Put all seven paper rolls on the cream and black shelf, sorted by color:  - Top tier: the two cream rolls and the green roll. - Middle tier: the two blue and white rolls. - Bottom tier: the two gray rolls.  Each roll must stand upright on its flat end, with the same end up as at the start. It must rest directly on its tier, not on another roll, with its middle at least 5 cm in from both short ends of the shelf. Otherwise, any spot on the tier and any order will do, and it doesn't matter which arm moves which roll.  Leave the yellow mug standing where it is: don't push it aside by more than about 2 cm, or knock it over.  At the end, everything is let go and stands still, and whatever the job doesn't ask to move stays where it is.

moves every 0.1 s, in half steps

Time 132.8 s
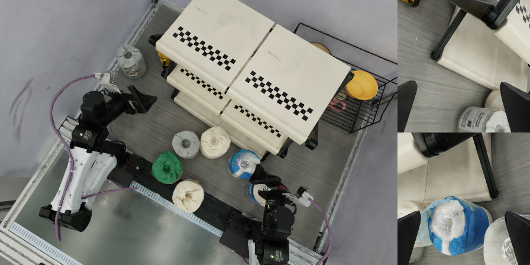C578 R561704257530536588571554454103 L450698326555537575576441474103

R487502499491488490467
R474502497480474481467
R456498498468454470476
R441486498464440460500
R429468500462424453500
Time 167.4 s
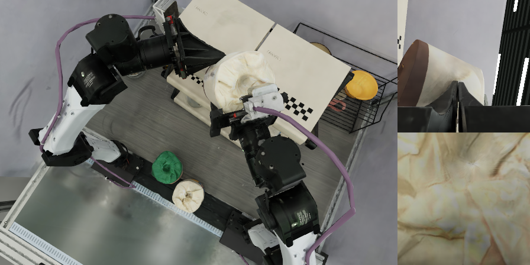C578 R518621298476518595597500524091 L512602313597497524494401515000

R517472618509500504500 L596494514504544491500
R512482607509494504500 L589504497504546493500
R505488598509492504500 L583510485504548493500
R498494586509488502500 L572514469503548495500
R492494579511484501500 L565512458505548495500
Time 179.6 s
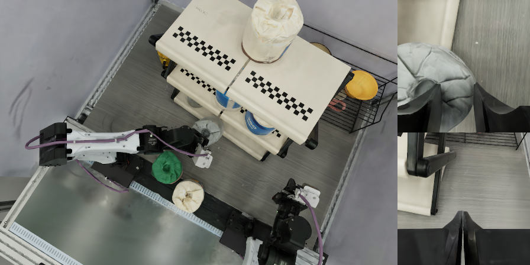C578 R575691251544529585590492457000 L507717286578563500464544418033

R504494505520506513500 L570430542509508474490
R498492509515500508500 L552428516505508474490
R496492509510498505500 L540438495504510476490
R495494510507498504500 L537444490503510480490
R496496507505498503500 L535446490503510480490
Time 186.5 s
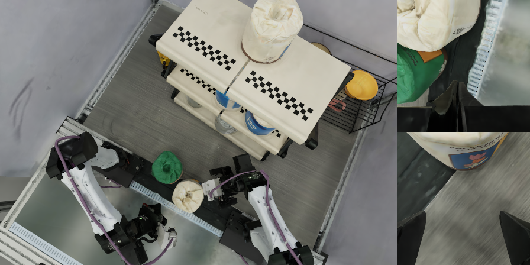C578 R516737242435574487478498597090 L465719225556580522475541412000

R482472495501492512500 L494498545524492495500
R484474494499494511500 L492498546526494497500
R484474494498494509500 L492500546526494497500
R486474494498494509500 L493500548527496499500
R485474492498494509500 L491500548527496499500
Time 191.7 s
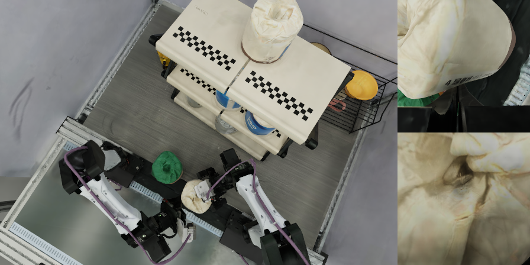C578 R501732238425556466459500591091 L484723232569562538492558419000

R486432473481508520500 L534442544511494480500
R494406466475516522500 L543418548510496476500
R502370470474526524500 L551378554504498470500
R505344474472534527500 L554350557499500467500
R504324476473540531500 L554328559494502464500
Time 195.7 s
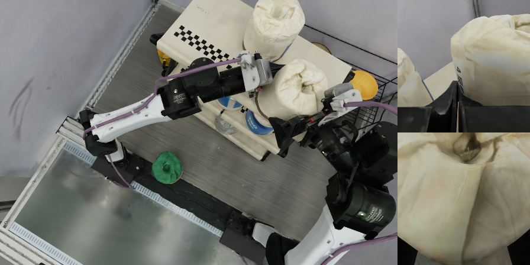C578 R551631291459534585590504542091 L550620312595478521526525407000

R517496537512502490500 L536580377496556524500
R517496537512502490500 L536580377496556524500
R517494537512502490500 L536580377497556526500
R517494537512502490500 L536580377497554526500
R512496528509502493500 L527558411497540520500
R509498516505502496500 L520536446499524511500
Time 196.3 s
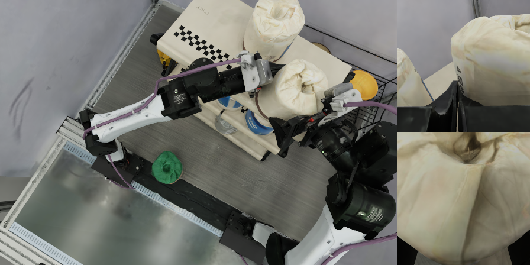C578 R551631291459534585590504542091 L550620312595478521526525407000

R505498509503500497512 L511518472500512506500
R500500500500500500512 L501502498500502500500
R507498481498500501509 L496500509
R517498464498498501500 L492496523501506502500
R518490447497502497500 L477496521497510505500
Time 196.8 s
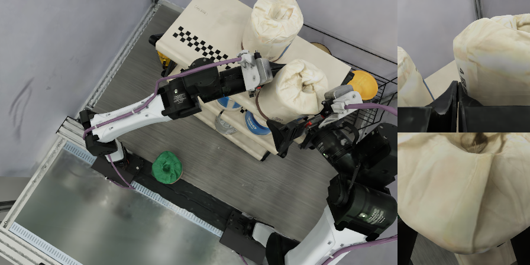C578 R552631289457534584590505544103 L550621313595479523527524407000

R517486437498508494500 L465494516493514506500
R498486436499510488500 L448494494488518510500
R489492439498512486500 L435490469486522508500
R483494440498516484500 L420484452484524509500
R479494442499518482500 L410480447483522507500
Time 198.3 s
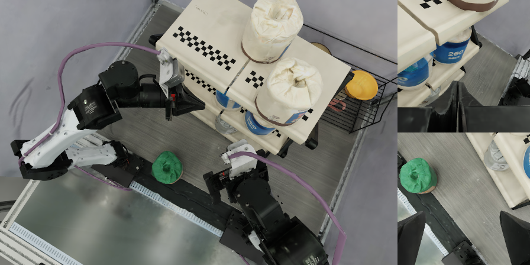C578 R514652256469567567592502540090 L501642296598518505510472405000

R426616475483556492500 L399652446432516532500
R421618479490558493500 L401650443431514528500
R418624484497560490500 L407646445431512522500
R415624485504558491500 L412642446431510520500
R413622487515558494500 L419642448430506516500
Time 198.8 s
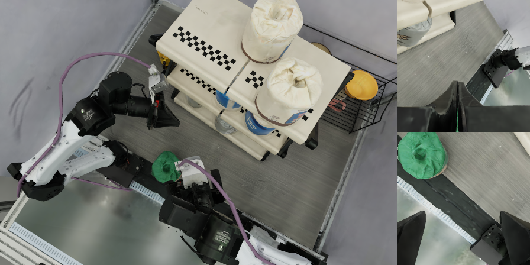C578 R494679245489580559597496523090 L483673293593537498523440423000

R409620489522556498500 L425640449429504514500
R410622492529554500500 L432642451428502510500
R409624495534552503500 L438638451429502508500
R416628503541550505500 L452636456428504510500
R421630508545548506500 L461634457430506510500
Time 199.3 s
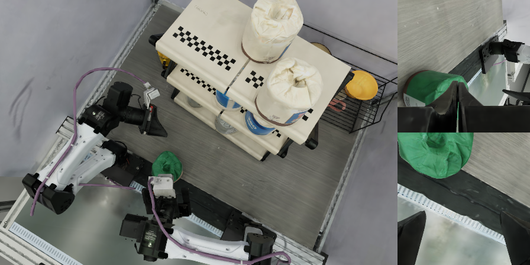C578 R474708237510577563599488499090 L470703290587548490540419457000

R439616520545542506500 L480616460435516512500
R454600528543536504500 L492600465441520513500
R473564535539526505500 L505562465454524507500
R484534538534518503500 L510536468466522499500
R491500534530510504500 L508510471483518490500
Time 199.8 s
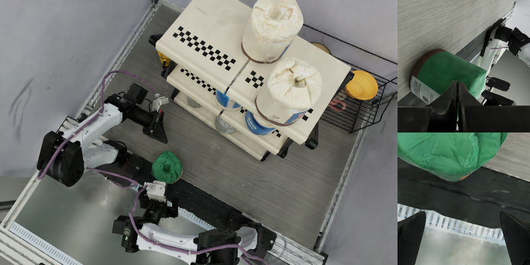C578 R467730237523569568597487480090 L468723288576556468554417484000

R494482531528504502500 L508494477491512484500
R498474528526500503500 L506482484495508483500
R499472527523498500500 L506480484495506483500
R501474525523498500500 L505478482495506483500
R503474524522498498500 L505478482493506483500
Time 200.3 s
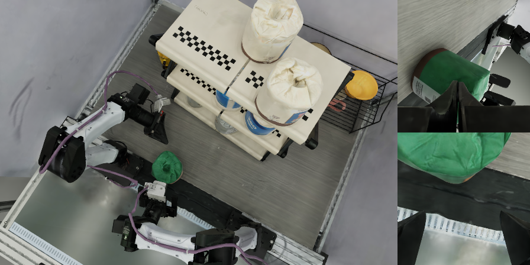C578 R466730237523568569597490478090 L468724288576556466554417483000

R503474524522498498500 L505478482493506483500
R503474524522496496500 L505478482493506483500
R503474524520496496500 L505478482493506483500
R503474524520496496500 L505478482493506483500
R503474524520496496500 L505480482493506483500
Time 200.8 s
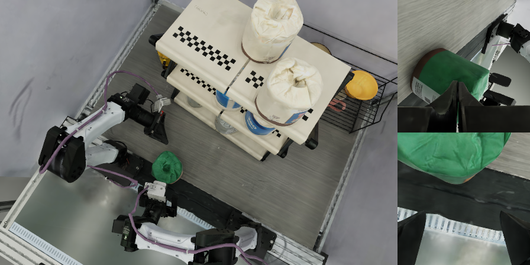C578 R466730238523568569597490477090 L469724287576555466552417482000

R505474524520496496500 L504482484492504486500
R505474524520496496500 L502486485493502490500
R504476522520496496500 L501488487492502494500
R504476520518498497500 L501490487492500494500
R504476520518498497500 L501490487492500494500
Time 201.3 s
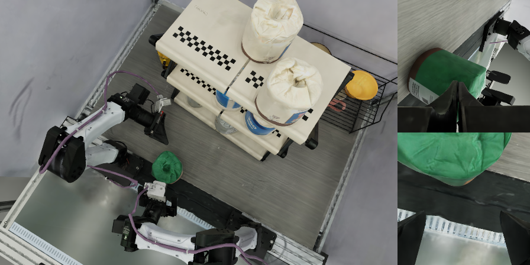C578 R466730238523567570597491477090 L469723287577552464549415481000

R503478518518498497500 L501490489492500494500
R505478517517498495500 L501492489493500496500
R505478517515496496500 L501492489493500496500
R506480519515496496500 L499492490493500496500
R507480519515496494500 L499492490493500496500
R507480519515496494500 L501492489493500496500
R507480519515498496500 L501492489493500496500
R507480519515498496500 L501492489495500495500
R507480519515496494500 L501492489495500495500
R513480532528498490500 L505494482484506496500
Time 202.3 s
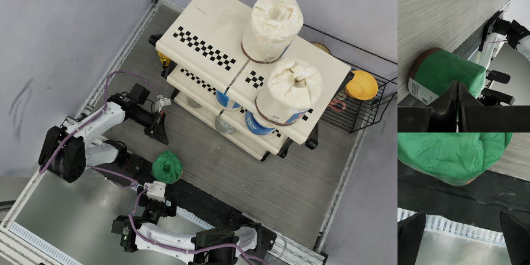C578 R465729238522567571597492477090 L469723287578552464549415481000

R518480547541502484500 L511496474474512497500
R507508560545510491500 L514522469468522513500
R492536567542516501500 L516544470470530527500
R490544567537516504500 L524542476481534535500
R488538568534514509500 L529540479490534538500
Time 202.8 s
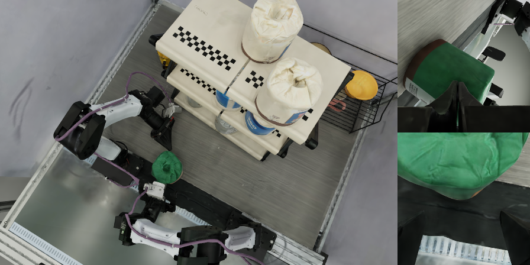C578 R465738244529556577595492470090 L473730281563553443556419486000

R504524574528510502500 L526526480500528529500
R521518575524504495500 L523516479505520524500
R530490577519502494500 L503504468501508512500
R538472574517500493500 L490494459500500500500
R542458573520500490500 L473490449489496505500
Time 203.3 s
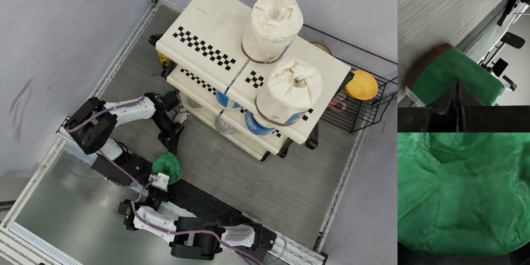C578 R466744252532554578593496464090 L476732276552559438558423475000

R549444576525500487500 L456486434479498514500
R556438580529502483500 L449482425466500526500
R562434584532504480500 L441482419456502535500
R560422580530502481500 L442468427448488536500
R558412579526502482500 L442454435441476534500
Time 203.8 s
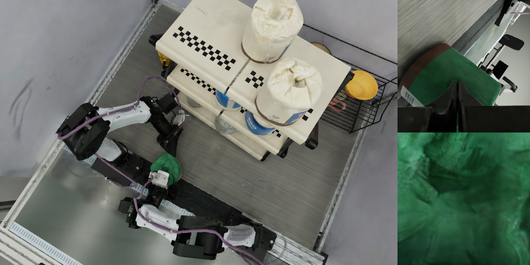C578 R465744254530555578594496467091 L476731274554558439557422476000

R558394579524500483500 L437434439435464535500
R560382579520500484500 L437418439429458535500
R562378580521504488500 L443418439436464531500
R564380577524506489500 L451426437439472526500
R565404575523510487500 L454448434443484525500
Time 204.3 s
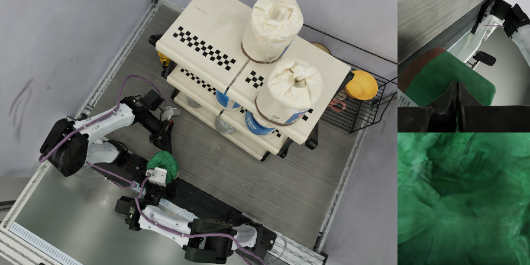C578 R464734255523557579596498473091 L473722276567553448559420495000

R567422574525512485500 L457466431443492527500
R567434572525514485500 L457478429445496526500
R567438572525514485500 L459480429447498526500
R567438572525514485500 L459480429447500526500
R567438572525514487500 L459480429448500523500
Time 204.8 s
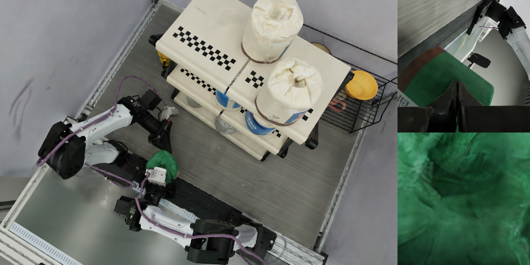C578 R464732255522557579597498475091 L473720276569552449560420499000

R567438572525516487500 L459480429448500523500
R567438572525516487500 L459480429448500523500
R568412576525512485500 L463452438448492521500
R567388581522508483500 L470426446445484518500
R576352584522504481500 L472388452445474512500
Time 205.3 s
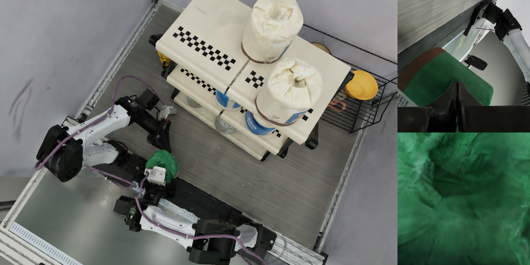C578 R464731255521557579597497476091 L472719277570552450561420502000

R585328586521500479500 L477360457445470503500
R590306589522496481500 L480332460454470490500
R592294590522494481500 L482318459459474481500
R590290595523492485500 L488310464475482470500
R588292597524492489500 L492306465488492460500
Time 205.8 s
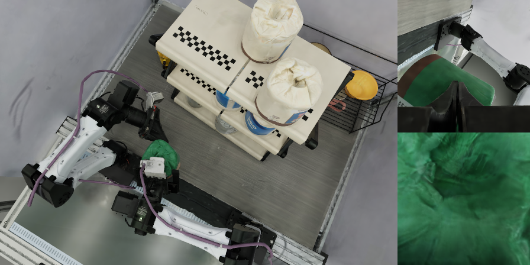C578 R467706260512559580599495489091 L473694282585546473549413507000

R583294601526490495500 L495312468501496458500
R575296603529490500500 L495318468511498459500
R572296606534490503500 L494318466518500460500
R568298605537490506500 L493316462524502460500
R564298608542490509500 L501320468522506462500
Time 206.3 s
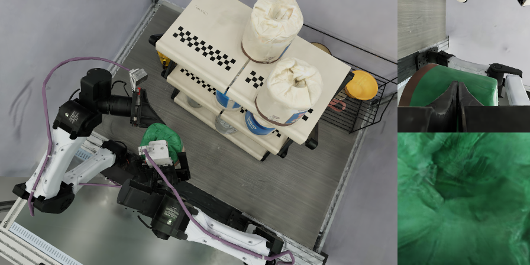C578 R473677267495559581599494510091 L475663290595532497531405491000

R559296610546492514500 L509324473522510462500
R558298615549494519500 L515324471518518462500
R556296615552496522500 L520326469518522462500
R543308623553496524500 L524326468518524462500
R533316628555496526500 L524324468519526459500
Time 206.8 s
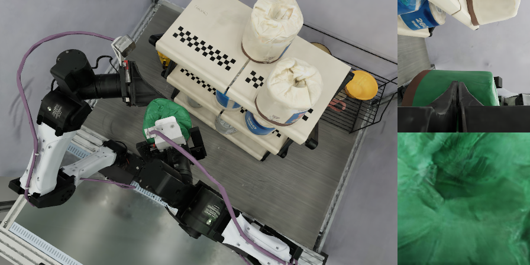C578 R482648279478548585596494528091 L480631300599511513514405473000

R533320636558496529500 L528334475518528460500
R535324644561498530500 L535344484516530462500
R544334647559500531500 L545362491511534466500
R551340648559500531500 L552374493510538468500
R555374647551502525500 L557404494505538474500
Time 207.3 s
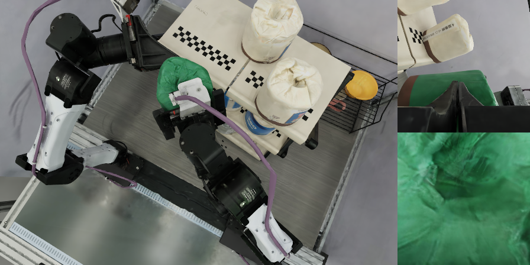C578 R492630298470532590594495533091 L490609316599493515498405468000

R556404644543504521500 L559430494502540479500
R550446640532506516500 L554456486498540484500
R547480634524506510500 L550470477497540488500
R542500617517506508500 L543480463496540493500
R537510608514506504500 L538478450498542492500
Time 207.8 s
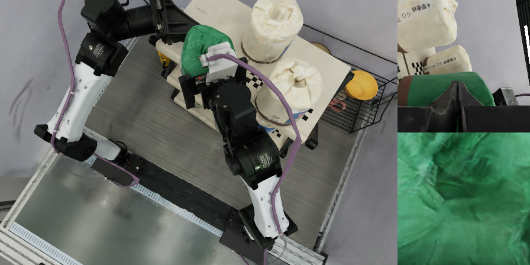C578 R502631314471531591595497531091 L501610332598489515493403475000

R530514598511506503500 L529474440502540491500
R529524596509508502500 L526476438502540491500
R529530600508510500500 L527494442501538496500
R530534604508510500500 L533512447496538499500
R530516589513512501500 L529532440497538503500
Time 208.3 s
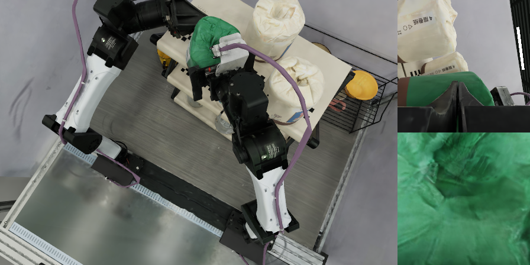C578 R506631319469529591595499532091 L506610337598486513489403479000

R528498577520514503500 L525548435498538507500
R525498572519514501500 L521548429498538507500
R524496568519514501500 L520542424498540509500
R526490568519514501500 L516534418497540511500
R524488564519514501500 L514530413497542511500
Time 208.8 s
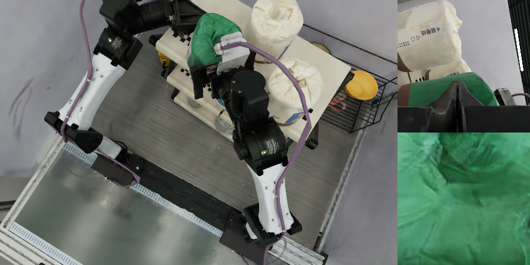C578 R507633321468529590594500533092 L507613340598484515487403478000

R524488564519516501500 L514530413497542511500
R524488564519516501500 L514530413497542511500
R524488564519516501500 L514530413497542511500
R524488564517516501500 L514530413497542511500
R517490545513512501500 L511522437498530509500
R510494528508508500500 L510514462497518505500
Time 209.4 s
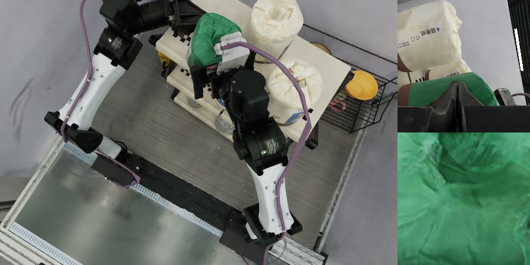C578 R507633321468528590594500533092 L507613340597483515487403478000

R506496515504504501512 L505506480499510502500
R502500501500500500512 L501500498500502500500
R509496489500502500509 L497496511
R519490478 L491490527500504500500
R514484463505506496500 L482486540502502501500
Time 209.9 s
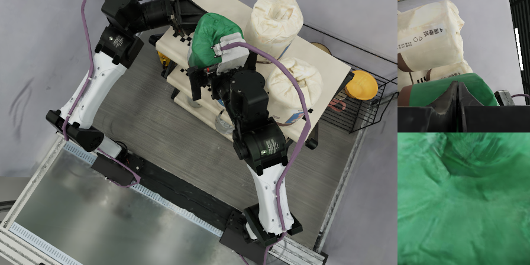C578 R507635320468531590594500534103 L508613341598485513488403479000

R510476447508508491500 L475482545504500501500
R497460430514510490500 L461480538507492502500
R485452419519512488500 L453480526511486501500
R491462405515512487500 L440484507518478505500
R506470398514516490500 L424490497523468508500
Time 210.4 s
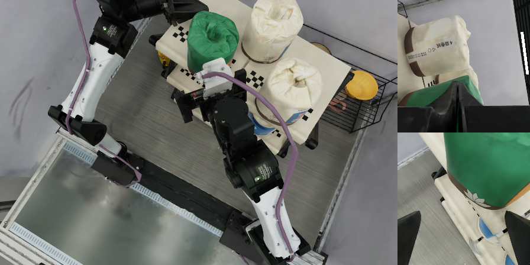C578 R502635307469533589593494535103 L503614348598488517492403478000

R536476392510520499500 L404492471531458514500
R554490383506522507500 L391494452536452517500
R580512379501524518500 L380500437543444521540
R596528377497526526500 L373514434545438525540
R615544394498530530500 L375530442544434529540
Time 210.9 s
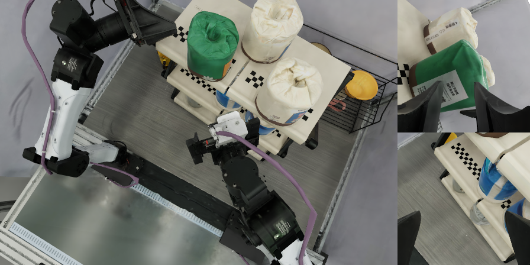C578 R511640280474536590595495530103 L482615334592493540511410458040

R627548414500534529500 L377540450542434532540
R638558438503540524500 L394556470539438535540
R643560455508544521500 L405570488535440536540
R641560468512546513500 L426592517529448537526
R643556478516546506500 L440608538526454538518
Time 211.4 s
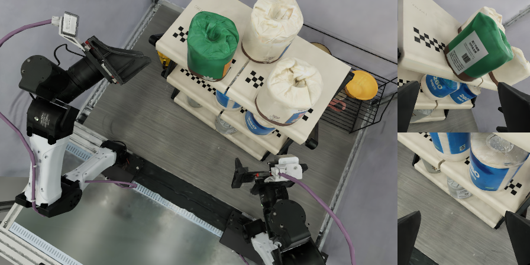C578 R540654264496535593600505503103 L465624322577495563541428444100

R633540493520544498500 L456608548521462536506
R624528504520540490500 L464600550518466532500
R595518512515530485500 L473574543515474525500
R579510515513524486500 L478550531516480518500
R548496513513514488500 L484516523515486508500
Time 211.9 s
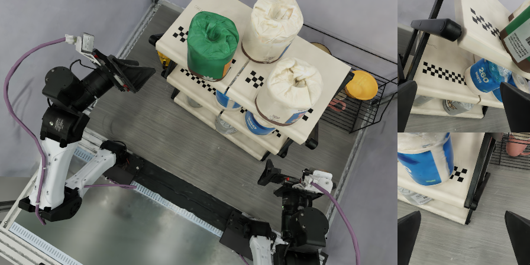C578 R563663261523532592597502475103 L460644328568508573561439449103

R527488513512506490500 L488496518515490502500
R512482511512502492500 L492484515514492498500
R510482512513502494500 L493482512512492499500
R509484510511502495500 L493484512512492497500
R509486510511502495500 L493484512510492497500
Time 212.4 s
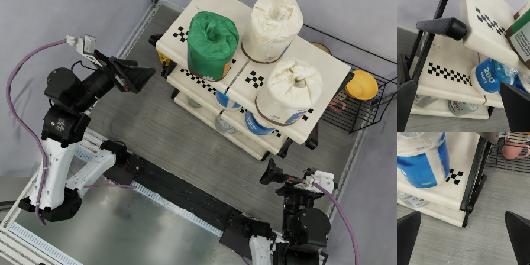C578 R564663261523531592597501475103 L460645328567507574563441449103

R511488509509502495500 L493484510510494497500
R511488509509504495500 L495484510510494497500
R513488509509504495500 L495484510509494495500
R511488509509504495500 L493484512509494495500
R511488509509504495500 L493484512509494495500
R513488509509504495500 L493484512509494495500
R513488509509504495500 L496484509509494495500
